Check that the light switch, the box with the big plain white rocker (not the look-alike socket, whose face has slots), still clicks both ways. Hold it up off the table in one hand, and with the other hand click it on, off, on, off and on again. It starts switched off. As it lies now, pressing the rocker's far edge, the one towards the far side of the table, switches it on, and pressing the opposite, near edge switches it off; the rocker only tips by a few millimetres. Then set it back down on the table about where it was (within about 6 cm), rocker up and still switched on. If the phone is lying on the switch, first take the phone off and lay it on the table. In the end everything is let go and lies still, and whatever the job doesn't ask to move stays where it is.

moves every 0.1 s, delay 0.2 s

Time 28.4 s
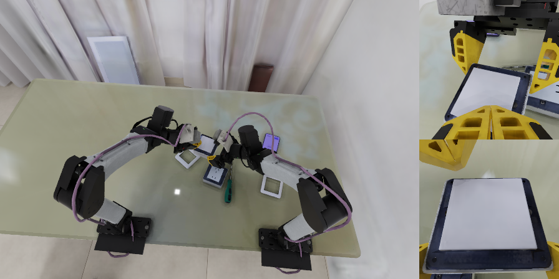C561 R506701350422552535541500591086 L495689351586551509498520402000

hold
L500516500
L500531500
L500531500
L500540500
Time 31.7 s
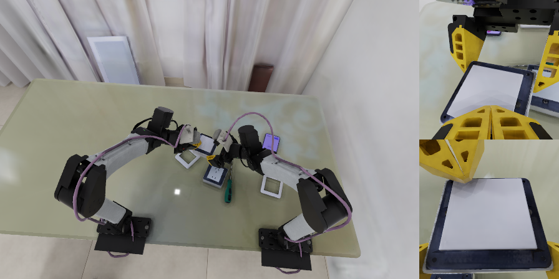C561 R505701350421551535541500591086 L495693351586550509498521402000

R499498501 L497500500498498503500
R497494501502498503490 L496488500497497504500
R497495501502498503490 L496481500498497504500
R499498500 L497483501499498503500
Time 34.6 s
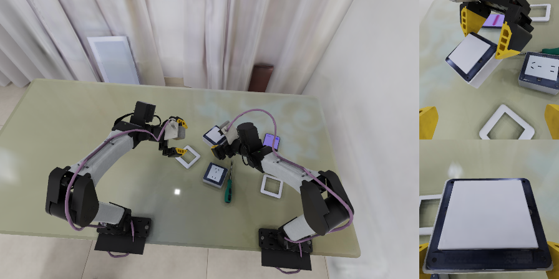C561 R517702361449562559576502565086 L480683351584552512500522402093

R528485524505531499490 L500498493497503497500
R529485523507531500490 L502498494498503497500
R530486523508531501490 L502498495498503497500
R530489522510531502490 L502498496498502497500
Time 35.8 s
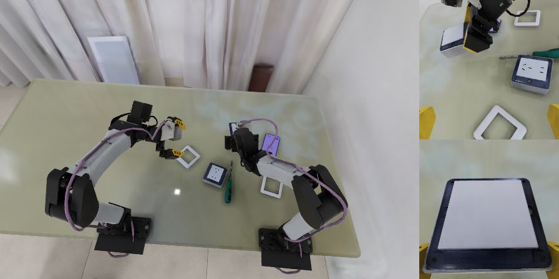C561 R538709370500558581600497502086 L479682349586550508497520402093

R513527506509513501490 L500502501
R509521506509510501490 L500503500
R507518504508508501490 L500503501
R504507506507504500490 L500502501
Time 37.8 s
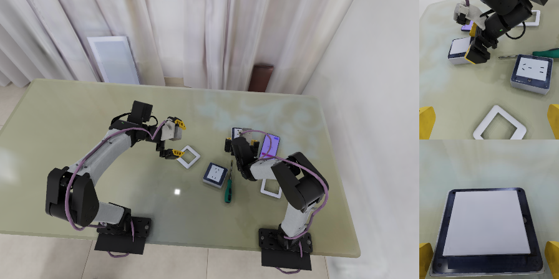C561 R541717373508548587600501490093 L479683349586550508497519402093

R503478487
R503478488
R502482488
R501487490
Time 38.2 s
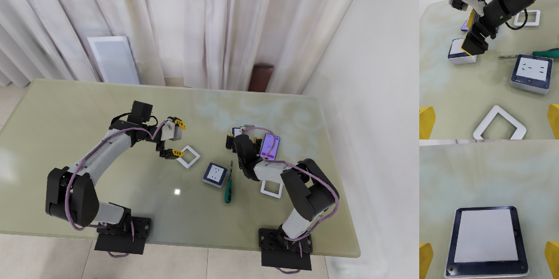C561 R542711372508548587599501490093 L479683349586550508497519402093

R501488491
R501487492
R501485492
R500482493
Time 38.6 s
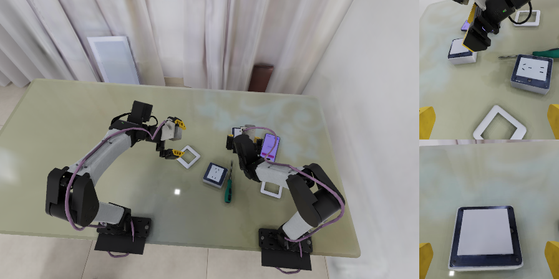C561 R542709370509549587600500490093 L479683349586550508497519402093

R500482493
R500485495
R500488497
R500489498
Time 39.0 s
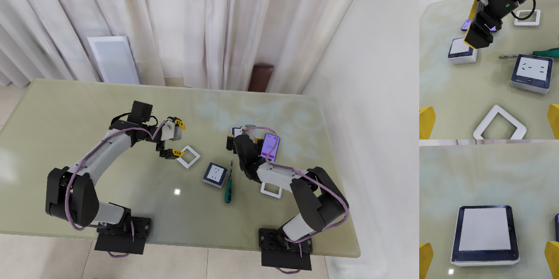C561 R542706368509549586600499491094 L479683349586550508497519402093

R500489498
R499489499502502502500
R499488499502502502500
R499489500502502502500
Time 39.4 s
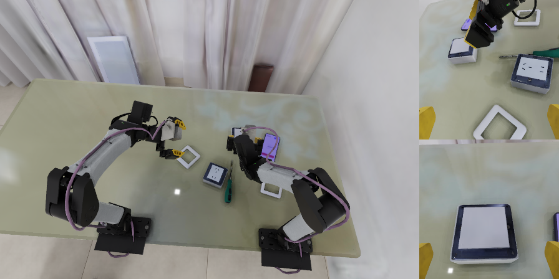C561 R542707368509550586600498490094 L479683349586550508497519402093

R500492500
R501497500
hold
hold
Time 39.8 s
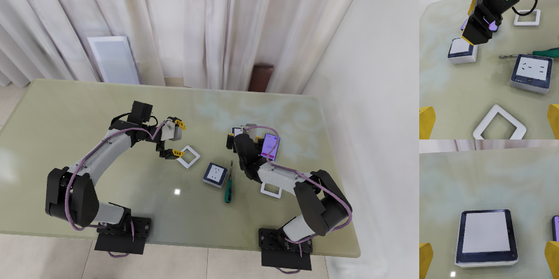C561 R541703368510548587599501489094 L479683349586550508497519402093

hold
hold
hold
hold
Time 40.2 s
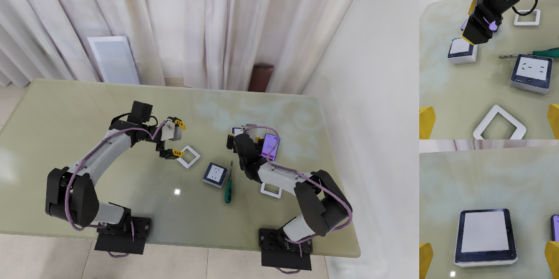C561 R542704368510548587599501488094 L479683349586550508497519402093

hold
hold
hold
hold
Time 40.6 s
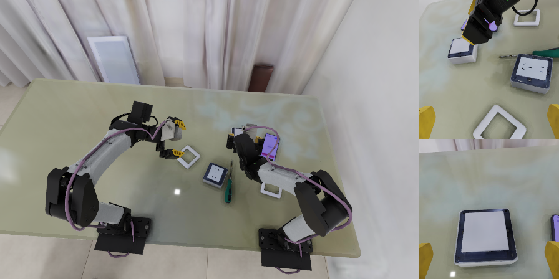C561 R542704368510548587599501488094 L479683349586550508497519402094

hold
hold
hold
hold
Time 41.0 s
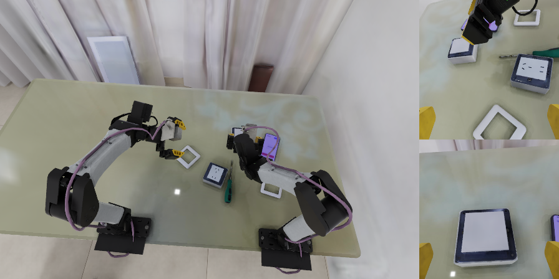C561 R542704368510548587599501488094 L479683349586550508497519402094

hold
hold
hold
hold
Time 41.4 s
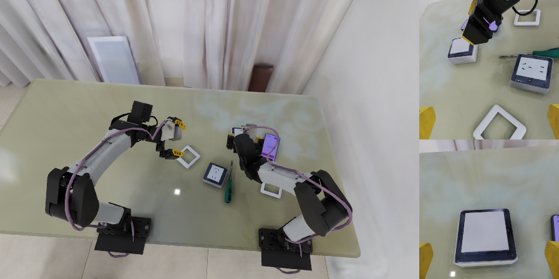C561 R542704368510548587599501488094 L479683349586550508497519402094

done
